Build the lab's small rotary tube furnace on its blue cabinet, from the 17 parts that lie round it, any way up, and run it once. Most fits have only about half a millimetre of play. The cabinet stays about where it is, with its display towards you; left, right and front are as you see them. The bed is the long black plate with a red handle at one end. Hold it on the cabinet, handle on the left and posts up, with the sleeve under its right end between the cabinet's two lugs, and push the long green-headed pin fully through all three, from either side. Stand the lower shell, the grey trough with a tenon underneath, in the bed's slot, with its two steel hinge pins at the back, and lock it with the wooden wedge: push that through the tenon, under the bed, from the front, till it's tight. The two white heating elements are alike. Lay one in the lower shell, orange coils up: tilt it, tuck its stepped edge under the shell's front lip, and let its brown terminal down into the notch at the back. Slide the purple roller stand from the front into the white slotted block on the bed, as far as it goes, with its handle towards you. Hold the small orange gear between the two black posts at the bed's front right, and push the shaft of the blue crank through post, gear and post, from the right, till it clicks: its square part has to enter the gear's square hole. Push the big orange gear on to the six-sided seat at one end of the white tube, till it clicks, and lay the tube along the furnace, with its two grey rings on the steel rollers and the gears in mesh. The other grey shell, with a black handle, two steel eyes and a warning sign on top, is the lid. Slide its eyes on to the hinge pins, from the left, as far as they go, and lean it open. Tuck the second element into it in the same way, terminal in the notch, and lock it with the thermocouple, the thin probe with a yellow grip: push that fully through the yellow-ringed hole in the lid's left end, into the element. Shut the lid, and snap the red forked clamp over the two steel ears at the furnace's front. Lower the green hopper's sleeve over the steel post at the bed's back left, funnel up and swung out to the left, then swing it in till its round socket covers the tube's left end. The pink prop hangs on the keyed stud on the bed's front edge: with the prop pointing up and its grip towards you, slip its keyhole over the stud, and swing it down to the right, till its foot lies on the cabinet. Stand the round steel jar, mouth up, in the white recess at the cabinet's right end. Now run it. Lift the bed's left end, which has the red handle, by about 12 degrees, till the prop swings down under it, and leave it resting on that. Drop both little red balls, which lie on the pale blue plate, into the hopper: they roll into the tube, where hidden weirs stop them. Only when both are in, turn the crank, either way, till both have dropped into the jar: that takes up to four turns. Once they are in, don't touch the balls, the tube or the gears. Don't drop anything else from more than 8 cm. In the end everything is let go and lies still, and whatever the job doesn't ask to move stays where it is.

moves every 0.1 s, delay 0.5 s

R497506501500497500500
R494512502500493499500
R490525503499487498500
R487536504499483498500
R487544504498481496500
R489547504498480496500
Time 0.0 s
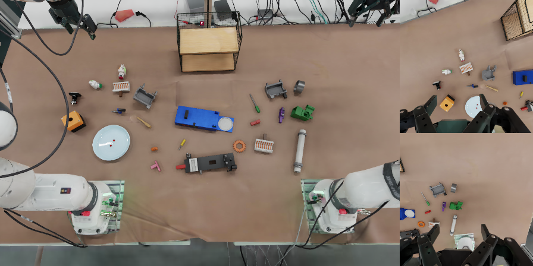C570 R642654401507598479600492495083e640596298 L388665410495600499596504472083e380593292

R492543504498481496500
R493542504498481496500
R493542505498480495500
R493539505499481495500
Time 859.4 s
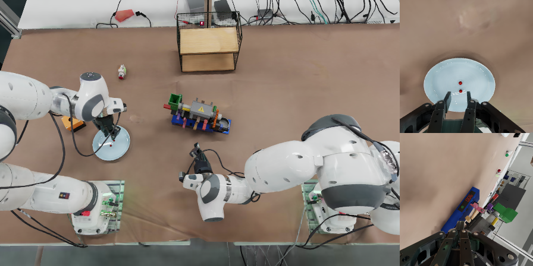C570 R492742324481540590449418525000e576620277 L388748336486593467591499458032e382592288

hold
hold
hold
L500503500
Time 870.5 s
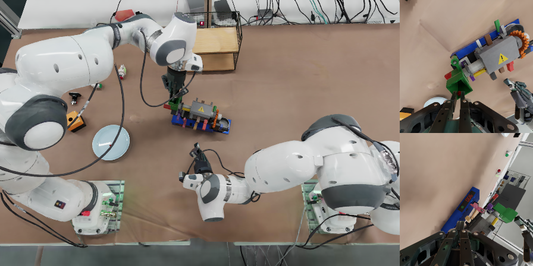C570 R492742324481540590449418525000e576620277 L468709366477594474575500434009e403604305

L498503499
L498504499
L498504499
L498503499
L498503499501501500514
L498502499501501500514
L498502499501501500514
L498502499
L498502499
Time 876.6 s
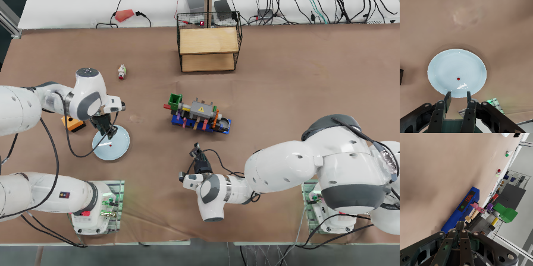C570 R492742324481540590449418525000e576620277 L389737333483593468589500454033e381589273

L495513502499496501500
L495512502500496501500
L495512502500497501500
L495512501500497501500
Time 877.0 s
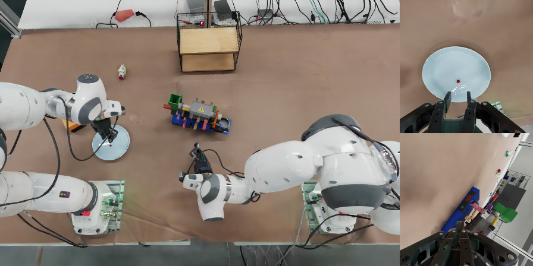C570 R492742324481540590449418525000e576620277 L387744331484593467589499455033e381590279

L496511501500496502500
L496508502499496502500
L497506504499496502500
L497505505500496501500
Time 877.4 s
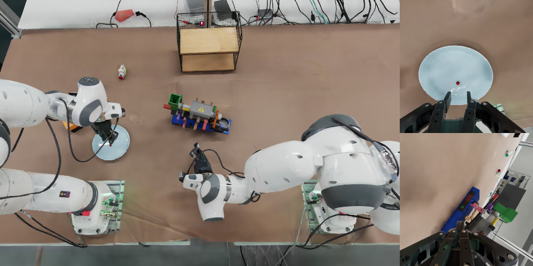C570 R492742324481540590449418525000e576620277 L387747330484593466589499455033e382591282

L497504506500496501500
L497503506500496501500
L497503505499497501500
L499502505
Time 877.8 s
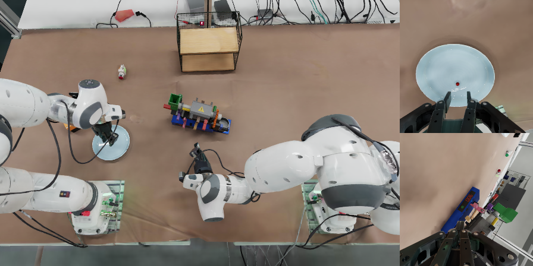C570 R492742324481540590449418525000e576620277 L386749329484593466589499455033e382591284

L500501505
L501501504
L501500502
hold
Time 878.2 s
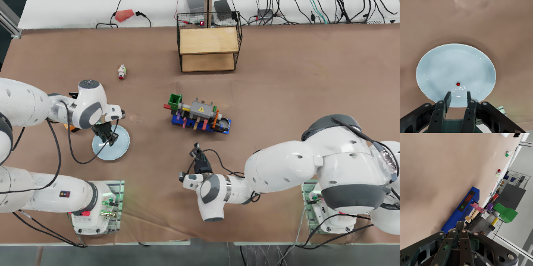C570 R492742324481540590449418525000e576620277 L386749329484593466590499457033e382591284

L500498499
L500498498
L500498498
L500498498
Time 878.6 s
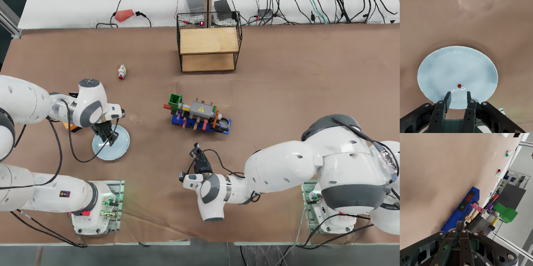C570 R492742324481540590449418525000e576620277 L386750330485593466591500458033e382592287

L500498498
L500498498
L500498499
L500498499
L500498500
L500498500
L500502499
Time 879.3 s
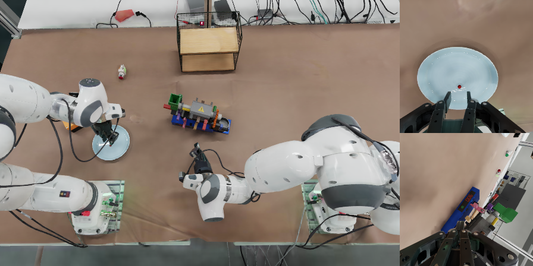C570 R492742324481540590449418525000e576620277 L386750330485592465591499458033e382592287

L499506497
L498511495
L498515494
L498517493
L498519494
L498520494
L498519495
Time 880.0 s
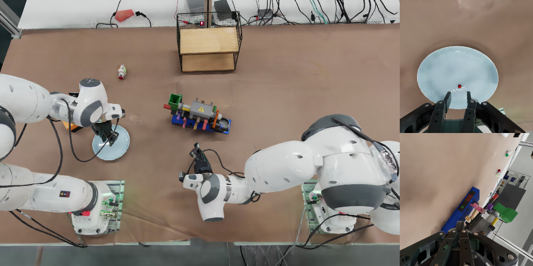C570 R492742324481540590449418525000e576620277 L385750330484592465591499458033e382592287

L498517495
L498516495
L498515496
L498514496
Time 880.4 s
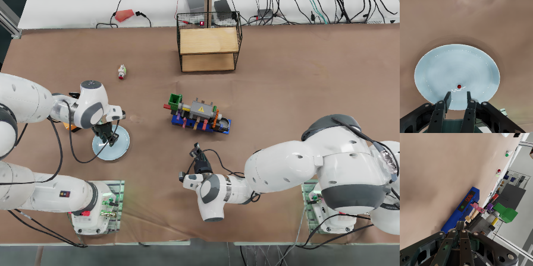C570 R492742324481540590449418525000e576620277 L385752329483592465590500457033e382592289

L498513496
L498512496
L498511497
L498510497
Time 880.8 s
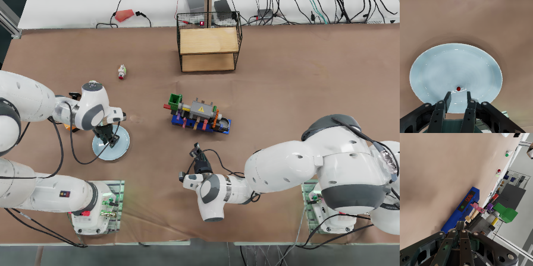C570 R492742324481540590449418525000e576620277 L385755328483592464590500457033e382593292

L498509497
L499509497
L499509497
L499508497
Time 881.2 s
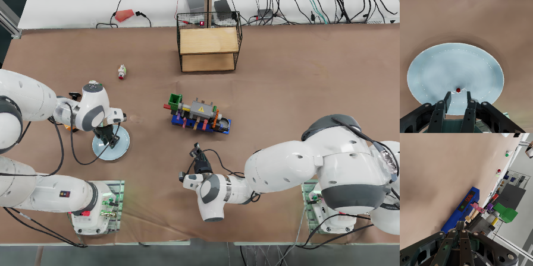C570 R492742324481540590449418525000e576620277 L385756328483592464590500457033e382594293

L499506498
L499503499
hold
hold
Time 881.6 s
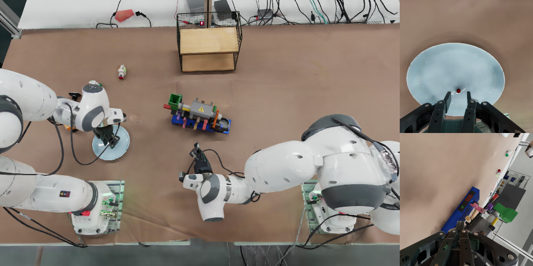C570 R492742324481540590449418525000e576620277 L385757328484592465590500457033e382594294

L500498501
L500498501
L500498501
L500498501
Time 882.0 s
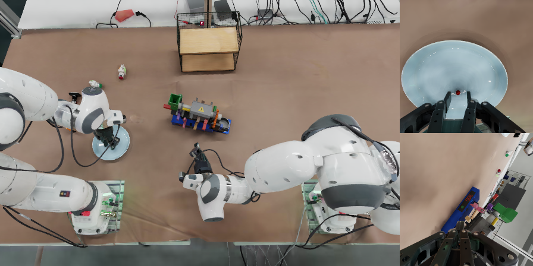C570 R492742324481540590449418525000e576620277 L384759327485592465591499458033e382594295

L500498501
L500498501
L500498501
L501499502
L501500503
L501500503501500500485
L501500503501500500485
L501500502500500500486
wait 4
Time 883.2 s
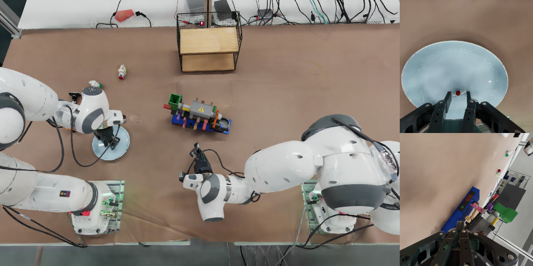C570 R492742324481540590449418525000e576620277 L384759327485593465591499458025e382595296

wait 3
L501500499500500501483
L501500499500500501483
L501500499500500500483
L501500499500501500492
L501500499500501500492
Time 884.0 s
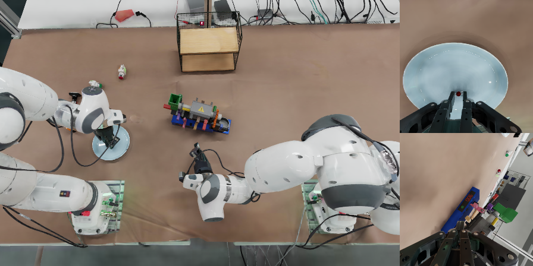C570 R492742324481540590449418525000e576620277 L384759328485593466591500458018e382595296

L501500499500501500492
hold
hold
hold
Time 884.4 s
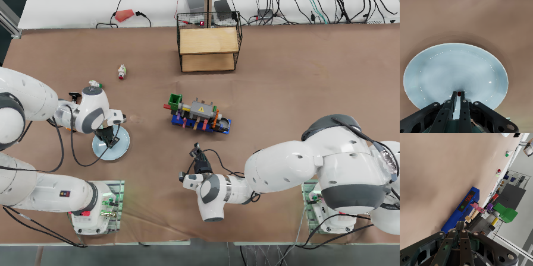C570 R492742324481540590449418525000e576620277 L384759328484593466591500458009e382594296

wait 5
L500491499
L500482499
L501466500
L504452502500501500492
L512436508501503499492
L522426512502504498492
L532423516502505497492
L539425517502506496492
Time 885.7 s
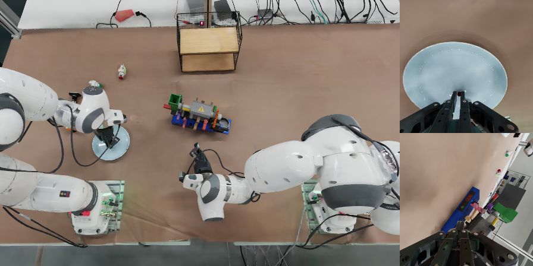C570 R492742324481540590449418525000e576620277 L384758327483592465591500458009e382594293

L545431519501506496492
L550437521500506495492
L555443523499505495492
L559448525498505495492
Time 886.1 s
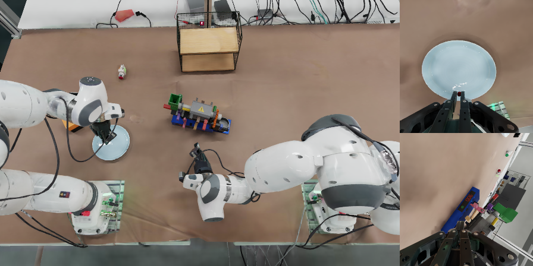C570 R492742324481540590449418525000e576620277 L386742329480592465589503455009e381590279

L563453527497505496492
L566458528497504496492
L564468527496503497492
L561477525496502497492
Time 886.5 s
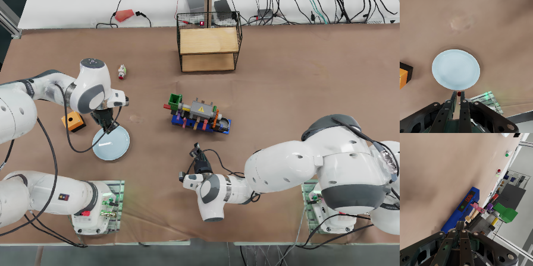C570 R492742324481540590449418525000e576620277 L397722335478593469587504450009e380589264

L557483524495502497492
L544491517495500497492
L544492517495500497492
L546492517495501497492
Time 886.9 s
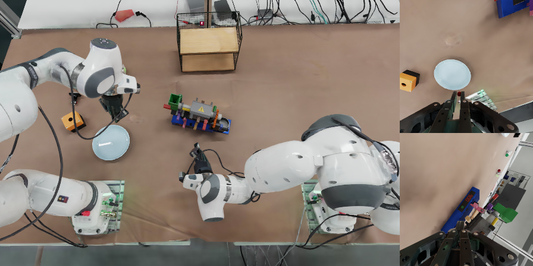C570 R492742324481540590449418525000e576620277 L412706342477593473583504444009e382589264

L551490519495501497492
L543492515495501497492
L545494517496501497492
L547496518496501498492
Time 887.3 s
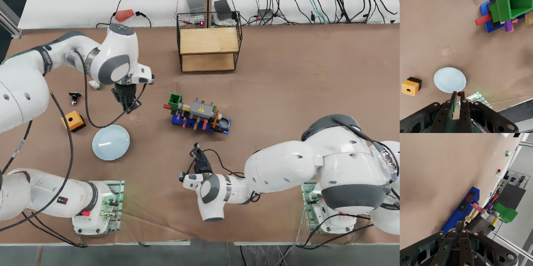C570 R492742324481540590449418525000e576620277 L424700348475593473581505441009e385590272

L551496520496502498492
L542497517496502498492
L543501519496502499492
L544504521497502499492
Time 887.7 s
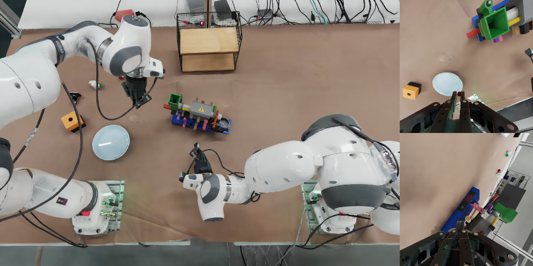C570 R492742324481540590449418525000e576620277 L435697352475593473579504439009e388591279

L548505523497503500492
L539504519497502500492
L539510518497502500492
L536515517497502500492
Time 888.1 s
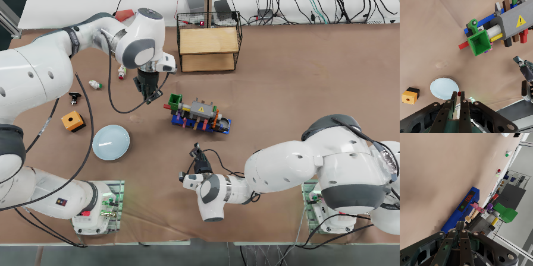C570 R492742324481540590449418525000e576620277 L446696356476593473578502438009e392593286

L535517516497502500492
L530514513497502500492
L523516510497502499492
L517516508
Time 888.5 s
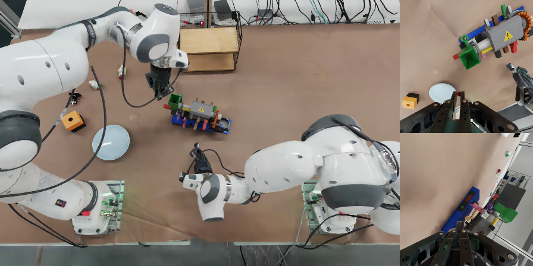C570 R492742324481540590449418525000e576620277 L456696360475593473577502436009e396596294

L512516507
L511515507
L512512507
L512512507
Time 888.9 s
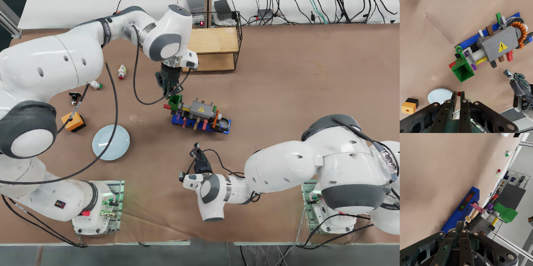C570 R492742324481540590449418525000e576620277 L464701363474593473575502434009e401600301

L512513506
L511514506
L511515506
L510513505
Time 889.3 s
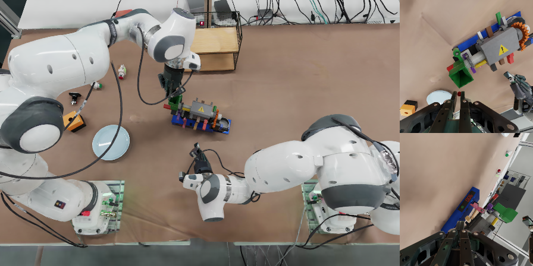C570 R492742324481540590449418525000e576620277 L465704364474592471575501434009e402602304

L509510505
L509508505
L509506505
L509506505
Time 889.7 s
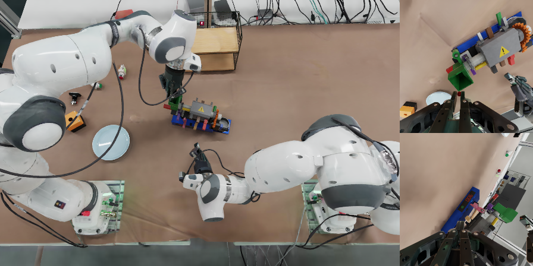C570 R492742324481540590449418525000e576620277 L465706364474592471575501434009e403603305

L509506505
L508505504
L506504503
L504502502
